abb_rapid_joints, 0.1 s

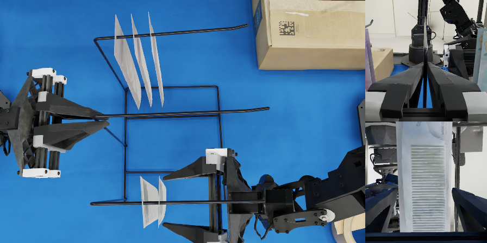R joints 26 7 32 -126 28 -33, -156 21 193, -2 95 -32, -100 -1 1, 60. L joints -20 -17 71 -25 -68 14, -49 122 260, 4 -98 17, -100 -4 0, 2. Camera -150 5 680, 23 0 -97, 1 -100 0
T_ROB_R: MoveAbsJ [25.5,6.9,32.1,-126.3,28.3,-32.5], vmax, fine, tool0;
T_ROB_R: g_MoveTo 60.5;
T_ROB_L: MoveAbsJ [-19.8,-17.2,70.5,-25.0,-67.5,13.7], vmax, fine, tool0;
T_ROB_L: g_MoveTo 1.6;

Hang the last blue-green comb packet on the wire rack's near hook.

T_ROB_R: MoveAbsJ [25.5,6.8,32.3,-126.5,28.3,-32.6], vmax, fine, tool0;
T_ROB_R: g_MoveTo 49.5;
T_ROB_L: g_MoveTo 0.0;
